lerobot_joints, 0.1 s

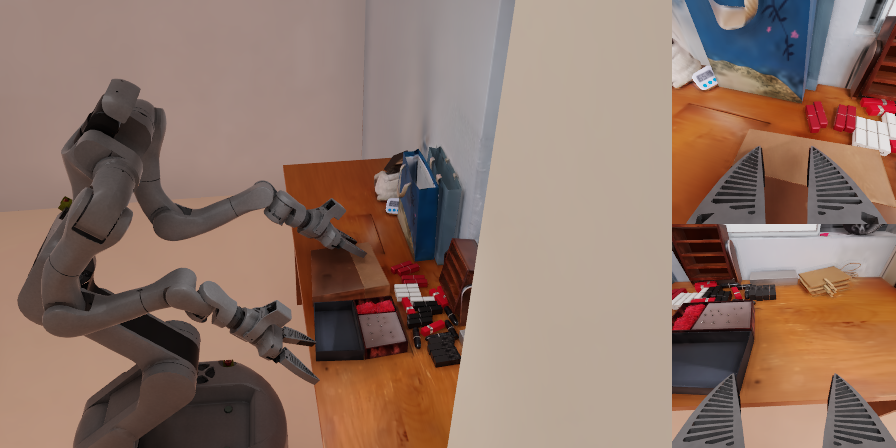R joints -88 0 0 -146 0 -60 -1, 425 -228 88, 74 0 -67, 0 -100 0, 119. L joints 54 -14 0 -116 -4 61 27, 601 248 88, 70 25 -67, 33 -94 0, 59. Base. Camera 366 -1415 1328, 8 82 -56, 100 -10 0
{"right_j1.pos": -88.5, "right_j2.pos": 0.3, "right_j3.pos": -0.5, "right_j4.pos": -146.1, "right_j5.pos": -0.1, "right_j6.pos": -59.8, "right_j7.pos": -0.5, "right_grip.pos": 99, "left_j1.pos": 53.5, "left_j2.pos": -14.4, "left_j3.pos": 0.5, "left_j4.pos": -115.7, "left_j5.pos": -3.5, "left_j6.pos": 61.4, "left_j7.pos": 26.7, "left_grip.pos": 49, "forward.pos": 0.0, "left.pos": 0.0, "turn_left.pos": 0.0}

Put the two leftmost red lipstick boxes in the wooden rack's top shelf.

{"right_j1.pos": -88.4, "right_j2.pos": 0.3, "right_j3.pos": -0.5, "right_j4.pos": -146.1, "right_j5.pos": -0.2, "right_j6.pos": -59.8, "right_j7.pos": -0.5, "right_grip.pos": 99, "left_j1.pos": 53.5, "left_j2.pos": -14.4, "left_j3.pos": 0.5, "left_j4.pos": -115.7, "left_j5.pos": -3.5, "left_j6.pos": 61.4, "left_j7.pos": 26.7, "left_grip.pos": 50, "forward.pos": 7.7, "left.pos": -5.8, "turn_left.pos": 0.0}
